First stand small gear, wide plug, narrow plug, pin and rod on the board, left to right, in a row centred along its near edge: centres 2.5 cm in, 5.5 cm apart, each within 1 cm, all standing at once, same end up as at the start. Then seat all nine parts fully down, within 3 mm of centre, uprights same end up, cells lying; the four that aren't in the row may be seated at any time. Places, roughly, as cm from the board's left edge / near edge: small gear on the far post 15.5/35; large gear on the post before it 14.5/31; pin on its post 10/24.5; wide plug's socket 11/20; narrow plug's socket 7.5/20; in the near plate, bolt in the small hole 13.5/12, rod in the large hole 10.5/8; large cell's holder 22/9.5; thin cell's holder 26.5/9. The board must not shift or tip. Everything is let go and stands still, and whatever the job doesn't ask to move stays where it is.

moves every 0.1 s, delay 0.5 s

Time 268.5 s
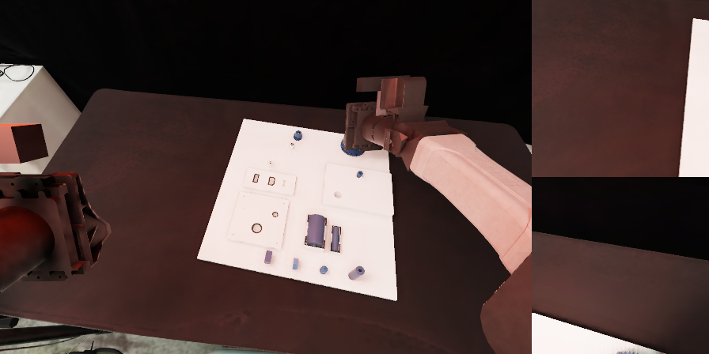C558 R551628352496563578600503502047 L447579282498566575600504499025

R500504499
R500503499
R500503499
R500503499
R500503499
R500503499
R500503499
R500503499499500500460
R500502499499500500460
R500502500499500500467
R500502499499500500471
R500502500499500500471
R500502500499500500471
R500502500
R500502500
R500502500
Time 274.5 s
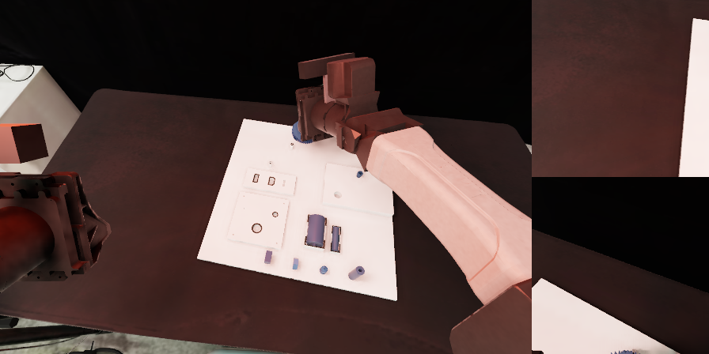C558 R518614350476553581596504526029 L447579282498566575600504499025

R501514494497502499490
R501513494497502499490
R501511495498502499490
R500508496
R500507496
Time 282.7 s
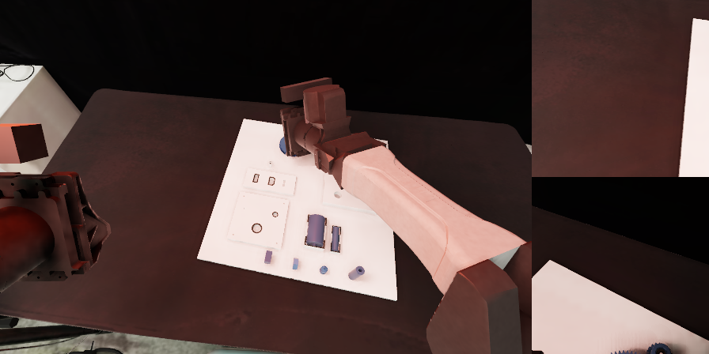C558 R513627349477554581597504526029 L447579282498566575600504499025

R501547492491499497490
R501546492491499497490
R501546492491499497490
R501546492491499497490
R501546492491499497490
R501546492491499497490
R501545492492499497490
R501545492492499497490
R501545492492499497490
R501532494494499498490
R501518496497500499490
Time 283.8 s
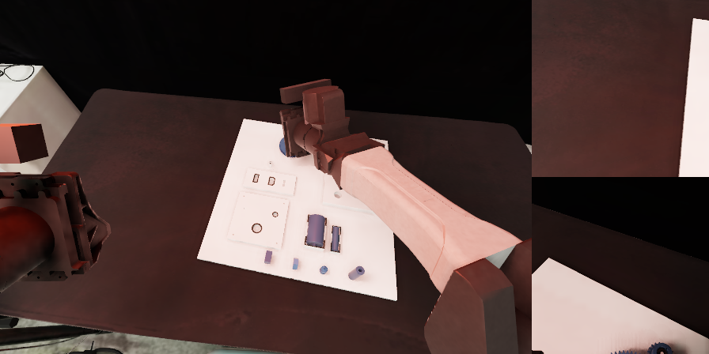C558 R513627349477555580597504526029 L447579282498566575600504499025

R500506498499500500490
R500494500501500500490
R500494500501500500516
R500494500501500500516
R499481502504500501515
R498467505507500502500
R498457506509500503500
R497447507511500504500
R498431504511500504500
R499420501510500503500
R501423488509500503500
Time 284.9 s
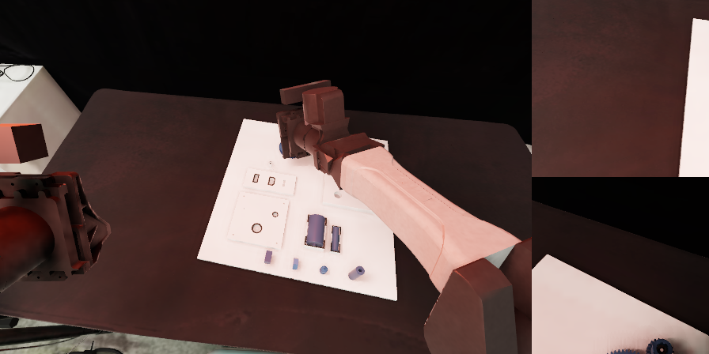C558 R513628349477556580597504525043 L447579282498566575600504499025

R502426480510500504500
R504435471509500504500
R505453465507501503488
R506471462505501502488
R507484459503502501495
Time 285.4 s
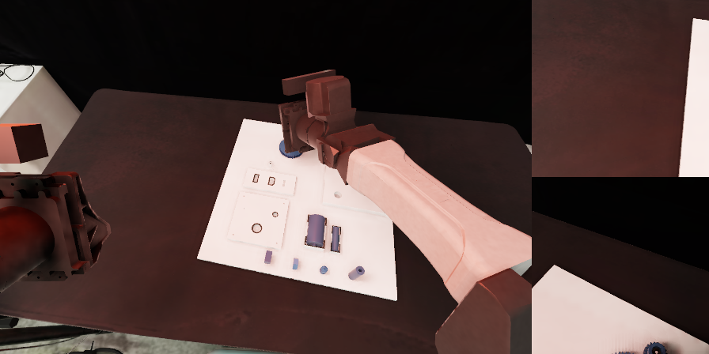C558 R513618347477554581597504525043 L447579282498566575600504499025

R508489459502502501506
R508487460502502502500
R508484461503502502500
R505480476505501503500
R504480476505501503500
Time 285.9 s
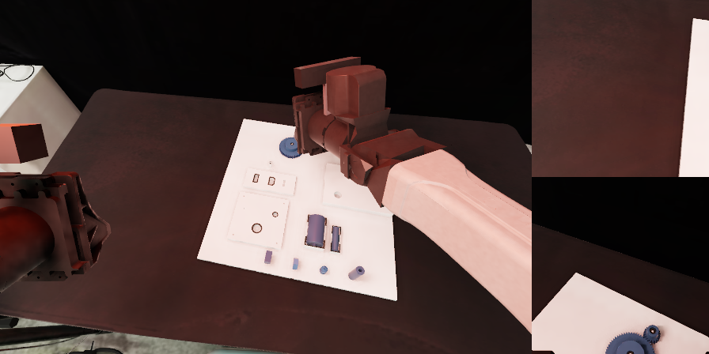C558 R516606332476550583597504526033 L447579282498566575600504499025

R505483471504502502500
R507487461503502502500
R506485461504502502500
R507484461504502503500
R508485462504502503500
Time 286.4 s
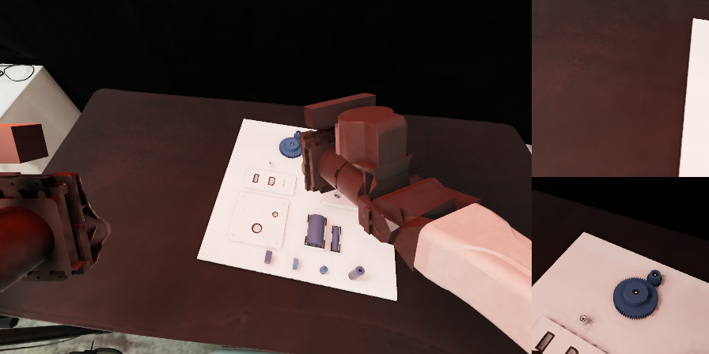C558 R518608317477552582597505525030 L447579282498566575600504499025

R508487462503502503500
R507488462503502502500
R507490462502502502500
R506490474502502502500
R507492474502502502500
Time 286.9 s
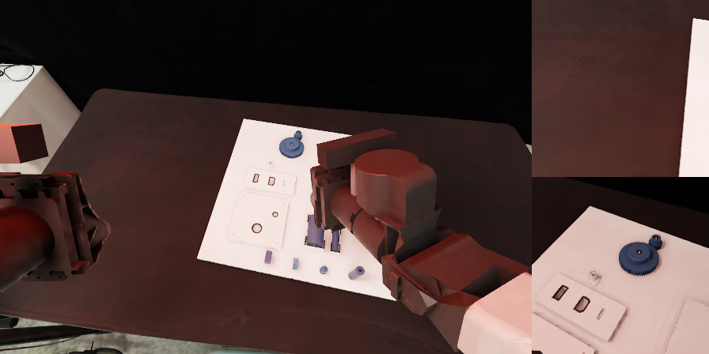C558 R522609298478554581597505523030 L447579282498566575600504499025

R507493469502502502500
R508494461502502502500
R507494461502502503500
R508496462501503502500
R507497471501503502500
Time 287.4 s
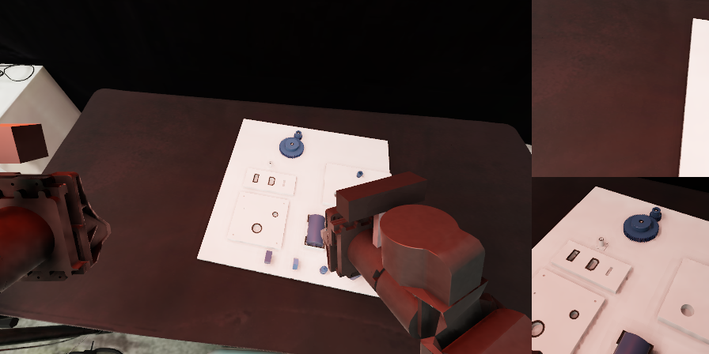C558 R524608284478555581597505522030 L447579282498566575600504499025

R504507483500503501500
R503515493499503500500
R502521495498503499500
R501515499
R501513500499502499500
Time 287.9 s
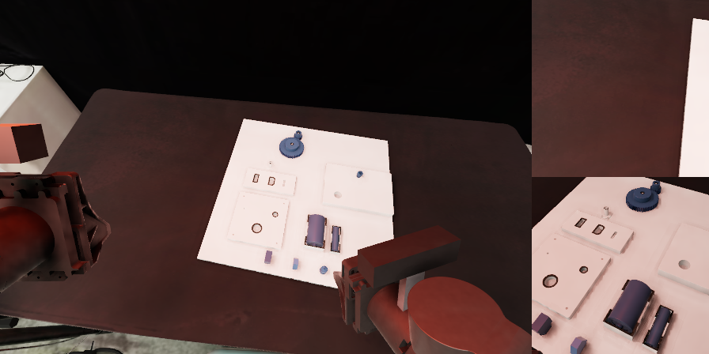C558 R527609266479557580597506522030 L447579282498566575600504499025

R501511501498502499500
R500511501
R500510501
R500508501499501500500
R500507501
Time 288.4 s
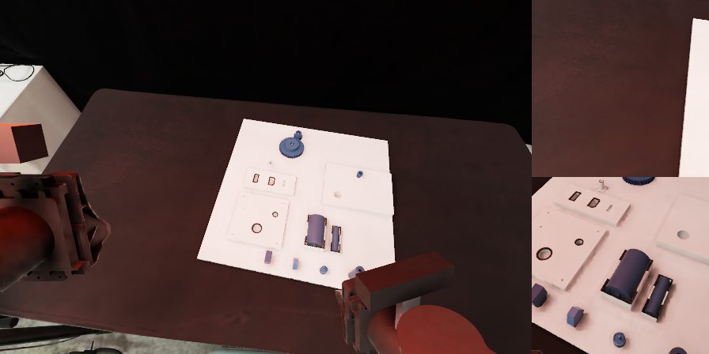C558 R529616263482560578598504519030 L447579282498566575600504499025

R500507501499501500500
R500508501
R499505502
R499502502
R499499503
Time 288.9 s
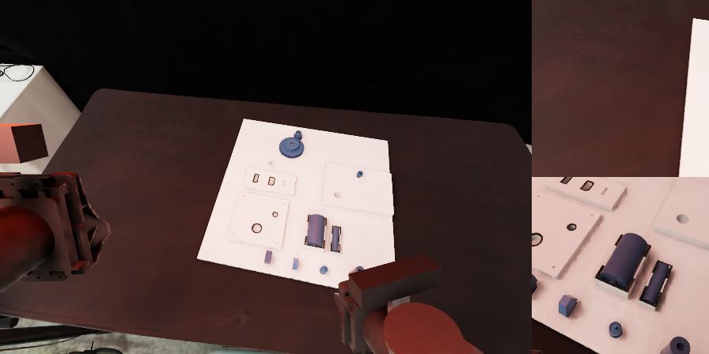C558 R529620262484563576598503518030 L447579282498566575600504499025

R499498503
R499498503
R499498503
R499498503
R499498503
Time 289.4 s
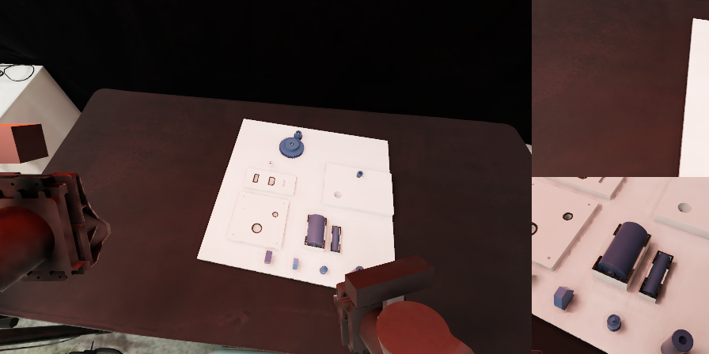C558 R529623262484564575598503518030 L447579282498566575600504499025

R499499502
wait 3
R496483512501500500500
R492465523502499501500
R488445535504499501500
R483430543506498503500
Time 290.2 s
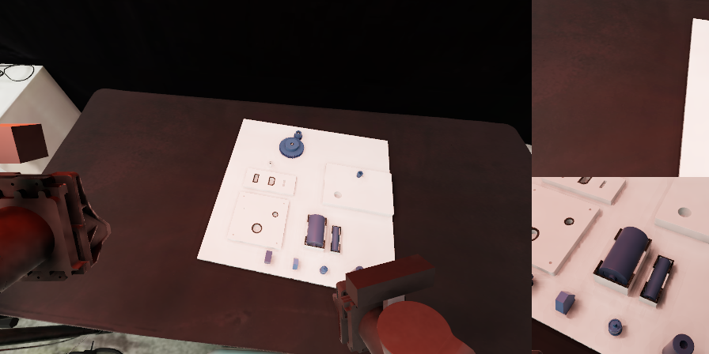C558 R529622262484563576598504518030 L447579282498566575600504499025

R487441539505497503500
R490457533504497502500
R495491518501497500500
R498515509499497499500
R500526503498497498500
R502538498497497498500
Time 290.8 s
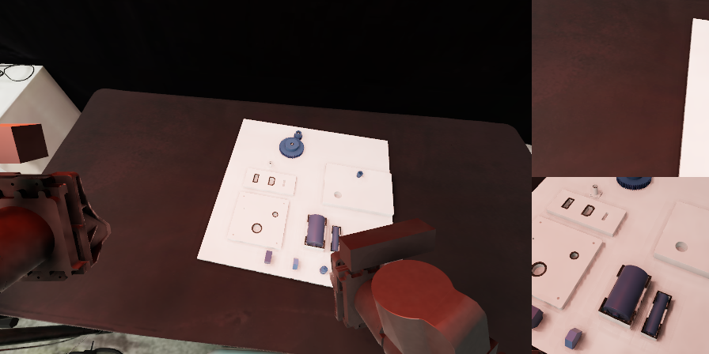C558 R525607272485562577599503517030 L447579282498566575600504499025

R502541497497498498500
R501538496497498498500
R501527497498498499500
R500521498
R499517499499499500500
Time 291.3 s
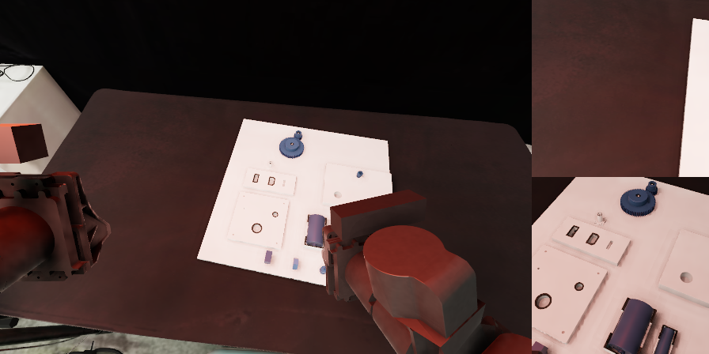C558 R523611276484562577598504517030 L447579282498566575600504499025

R499517499
R500516498
R500510499
R499508499
R498507499500500500500
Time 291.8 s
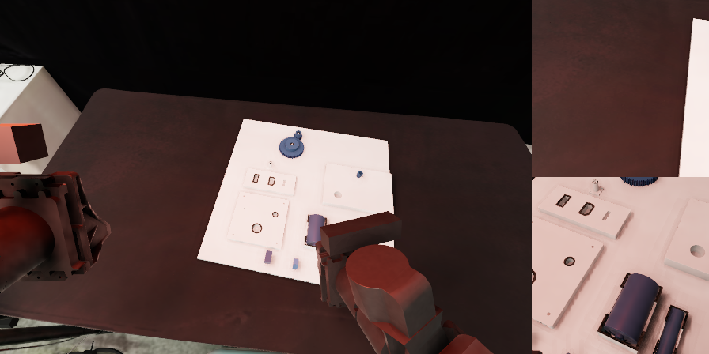C558 R524623276485562577598503517030 L447579282498566575600504499025

R498509499
R498510498
R498510498
R499507499
R499504499
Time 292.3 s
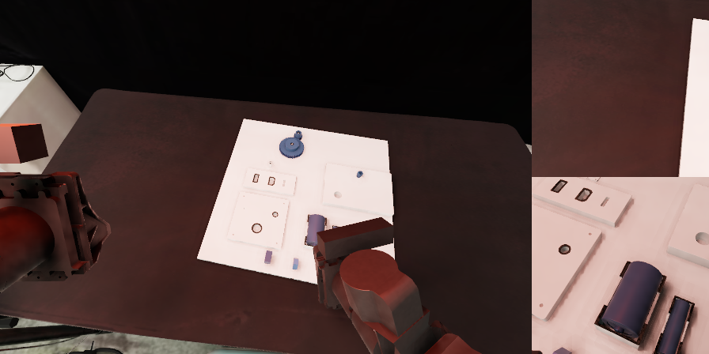C558 R524627276485563576598503517030 L447579282498566575600504499025

hold
hold
hold
R499500500500500501470
R499501500500500501470
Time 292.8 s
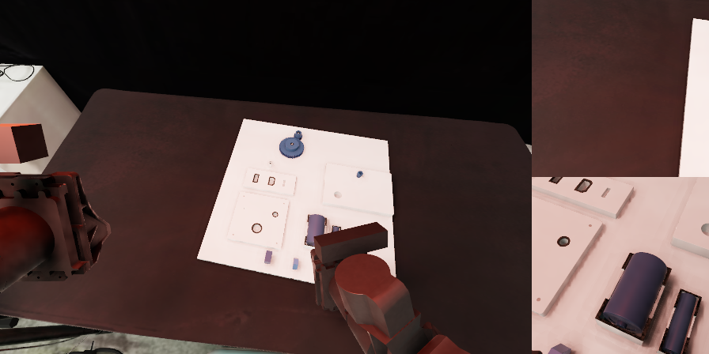C558 R523630275485563576598503517030 L447579282498566575600504499025

R499501500500500500484
R500501499500499500492
R500500499500499500492
R500501499500499500492
hold
hold
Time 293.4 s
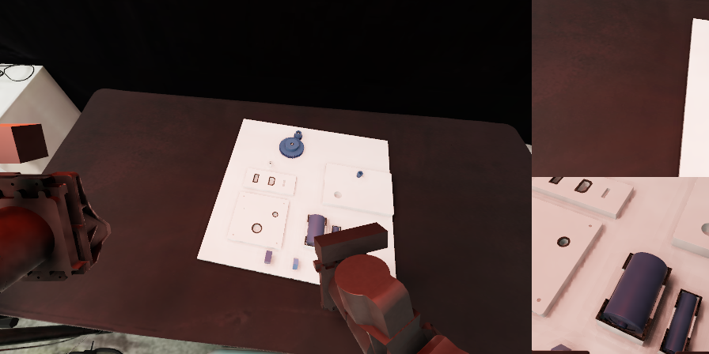C558 R523630275485563576599503517009 L447579282498566575600504499025

hold
hold
R499493501501500501492
R498486502504500503492
R498479503506500504492
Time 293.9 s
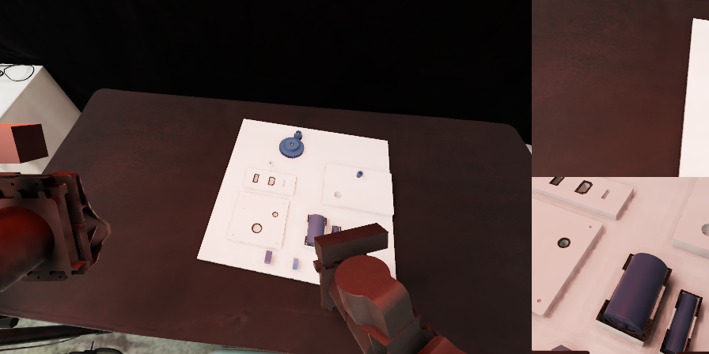C558 R523630275485563577599503517009 L447579282498566575600504499025

R497472504507500505492
R495451509509500505492
R493433513509500506492
R492423519509499505492
R489432523510499506492
R493435521508498504492
R494451524503497500492
R490452536503495500492
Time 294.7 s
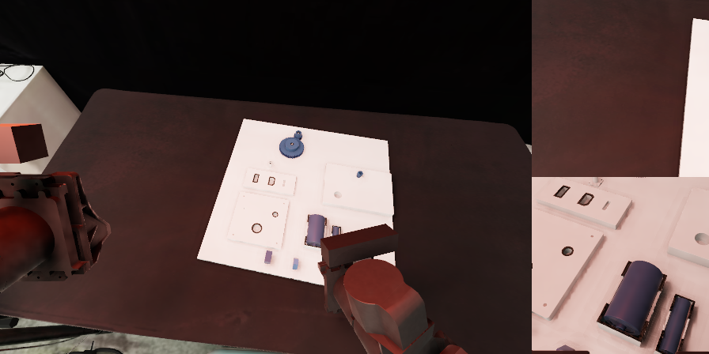C558 R524624274485562577598504517009 L447579282498566575600504499025

R486456548505495501492
R487468547504494500492
R487474545504494500492
R492479532504495500492
R492480534505495501492
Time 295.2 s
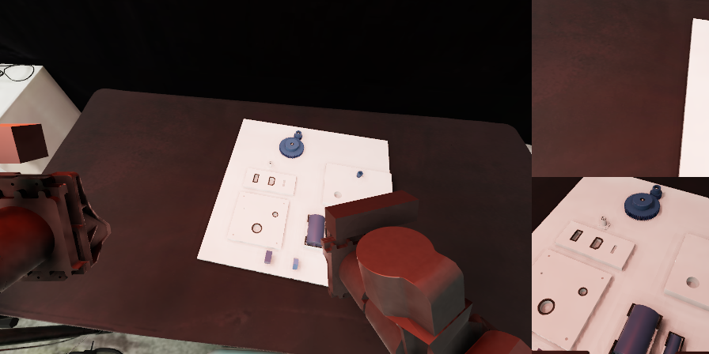C558 R520605281482558579598505519009 L447579282498566575600504499025

R490481539505494501492
R488482548506494501492
R492484538506495501492
R491484538505495501492
R490484543505494501492
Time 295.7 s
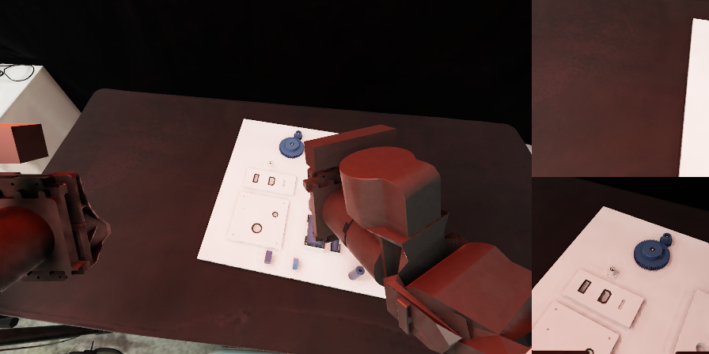C558 R515600295478557579597504523009 L447579282498566575600504499025

R489484549506494500492
R490488548505494500492
R490489548505494500492
R490488549505493500492
R495487535504495500492
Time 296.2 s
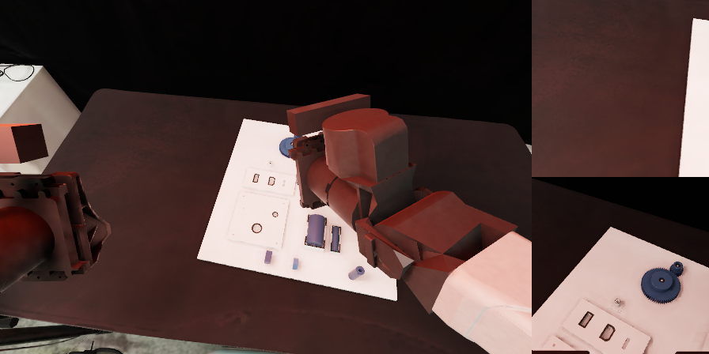C558 R510599310474554580596505528009 L447579282498566575600504499025

R495492534505495500492
R493497537505495501492
R494498534504495501492
R498513522502496500492
R501523512
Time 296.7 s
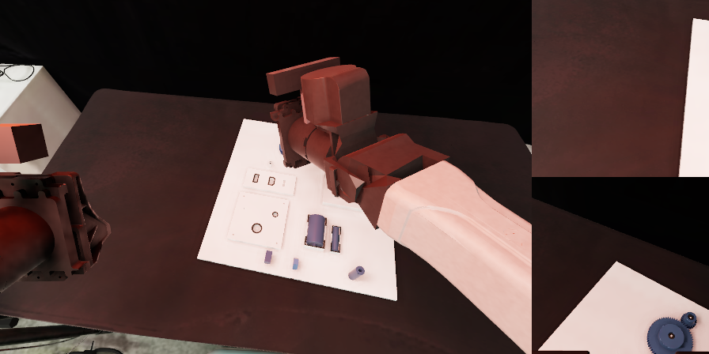C558 R505600327470552580594504534009 L447579282498566575600504499025

R500528508501498500492
R503529503498498498492
R502534499496499497492
R501532498496500498492
R501528497497500498492
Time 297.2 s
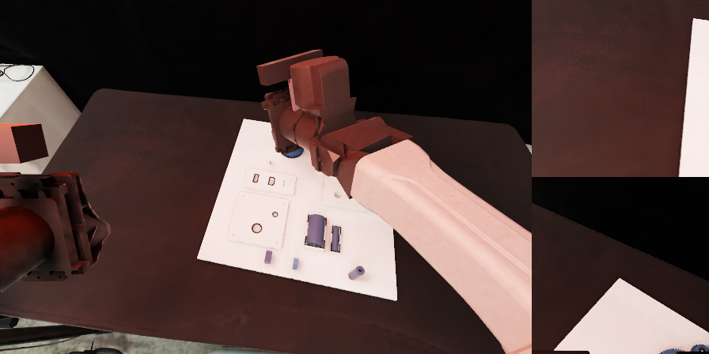C558 R501604336466548580593504537009 L447579282498566575600504499025

R502526498497501498492
R501522498497501499492
R500519499497501499492
R499517499
R498516499
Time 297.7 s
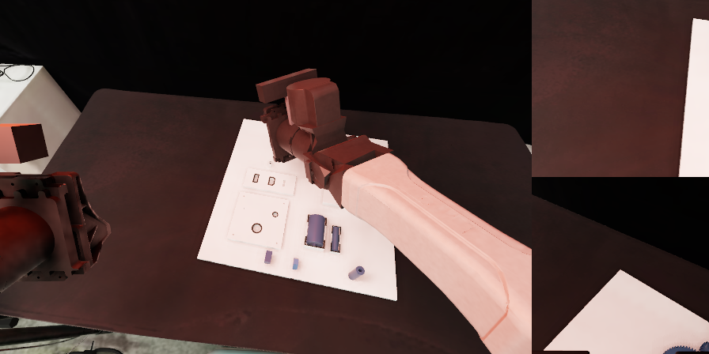C558 R501614336466551579593504538009 L447579282498566575600504499025

R497516498
R497517498497501499492
R498516498497501499492
R499512500
R500508500
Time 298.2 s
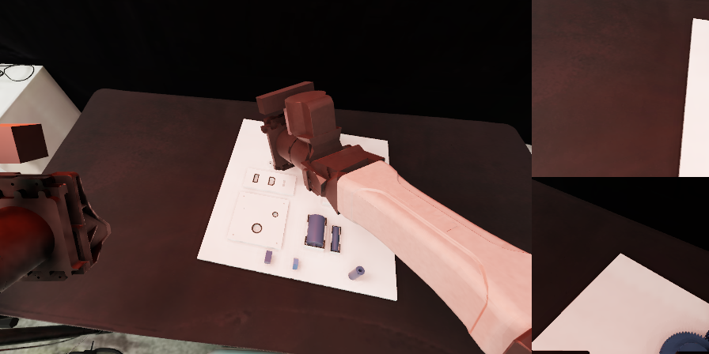C558 R502619335466553578593503538009 L447579282498566575600504499025

R500506500
R500506500
R500506500
R500506500
R500506500
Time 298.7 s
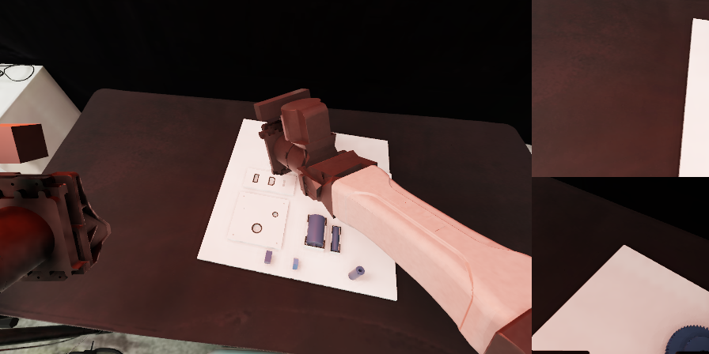C558 R501622334466554577593504538009 L447579282498566575600504499025

R500506500
R500506500
R499504500
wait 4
R500498501
R500498501
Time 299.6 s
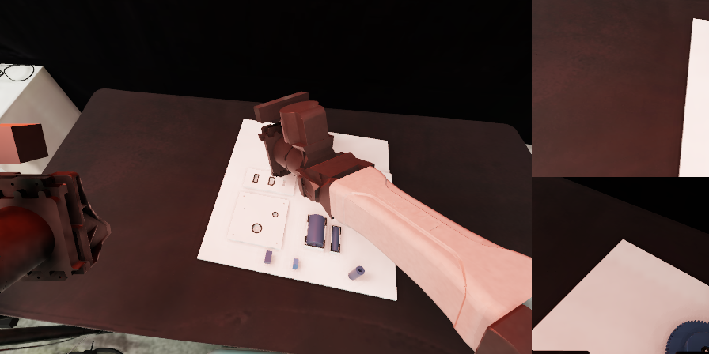C558 R501623334467555577593504537009 L447579282498566575600504499025

R499498502
R500498502
R499498502
R499496502
R499496502
R499496502
R499496502
R499495502
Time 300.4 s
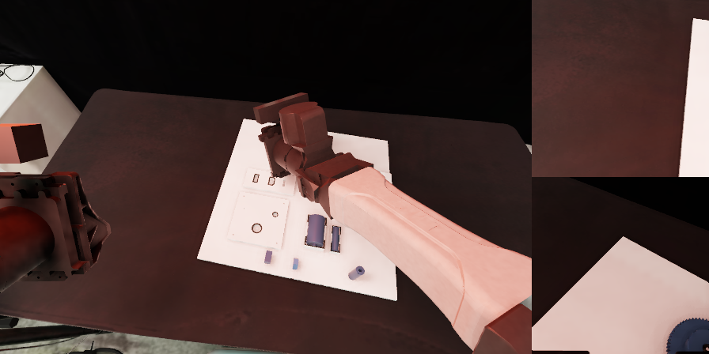C558 R501624334468556577593504537009 L447579282498566575600504499025

R499496502
R498496504502500501492
R497497506503500502492
R497500506
R498504504501500501492
R499505502
R499505501
R499504501500500500492
R499504501
R500506501499500499492
R500500500500500500492
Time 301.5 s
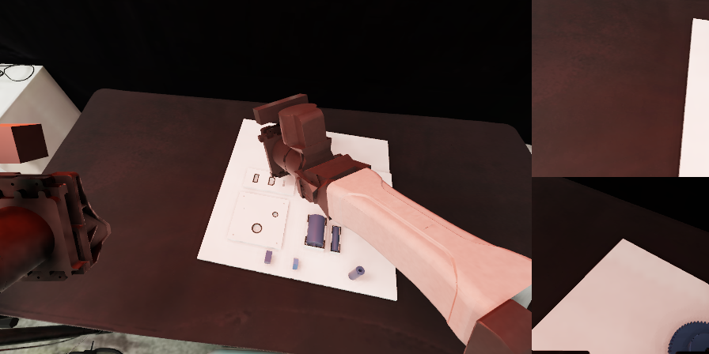C558 R501626335467555577593504536009 L447579282498566575600504499025

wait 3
R500505499499500499492
R499509497498500499492
R498508498
R497508499499499500492
R497508500
R496509500500499500492
R496509501
R496509501
R498512500
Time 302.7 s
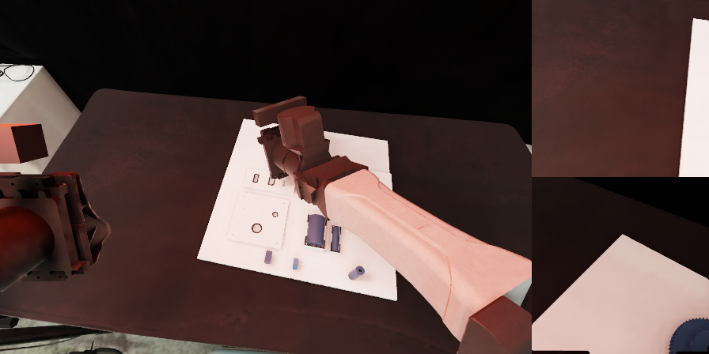C558 R501626335468555577593504536009 L447579282498566575600504499025

R498515499
R499515498
R500515497497499499492
R500518496496499499492
R500520496496499499492
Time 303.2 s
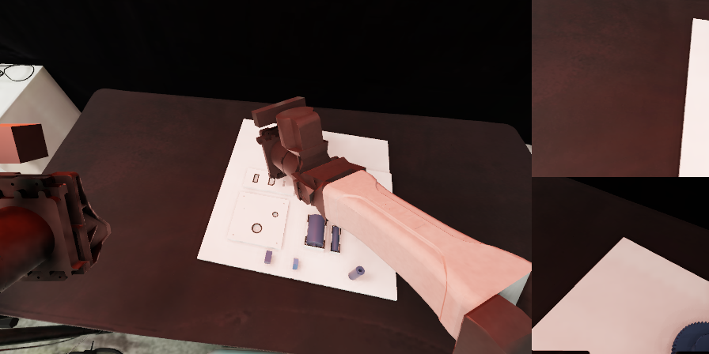C558 R500627335468554578593504536009 L447579282498566575600504499025

R500520496496499499492
R500520496496499499492
R500520496496499499492
R500520496496499499492
R501519496496499498492
R501519496496499498492
R500519496496499498492
R500519496496499499492
R500505498499500500492
R499491500501500501492
R499491500501500501518
R499491500501500501518
R498480502504500502517
R497468505507499503500
R497458505509499504500
R497450505510499505500
R500437504509500504500
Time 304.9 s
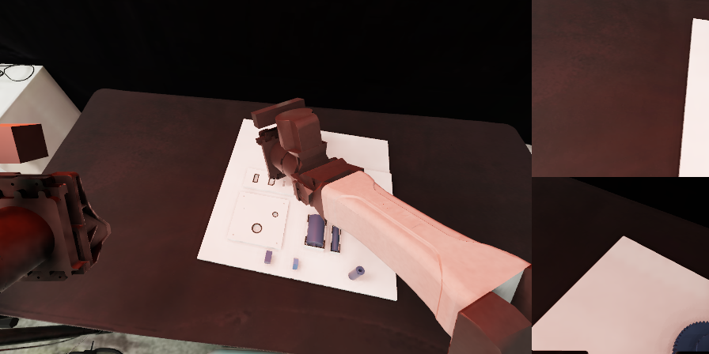C558 R500628335468554578593504536029 L447579282498566575600504499025

R504424503508501504500
R503424505509501504500
R500425510513500506500
R501429509512501505500
R512434498509502504500
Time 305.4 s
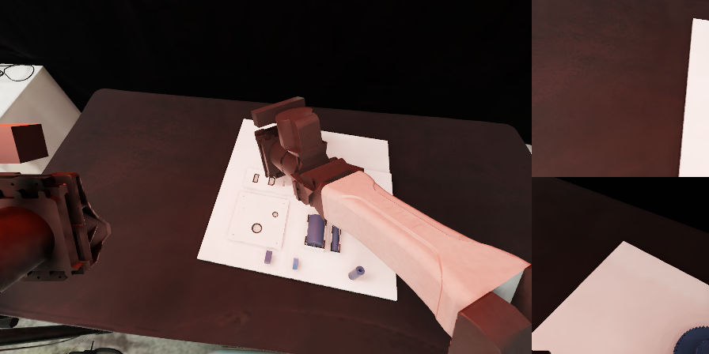C558 R500627336468553578593504536026 L447579282498566575600504499025

R522433488508504504500
R530430480508505504500
R527438483507505503500
R531447482506506503500
R537458478504507502500
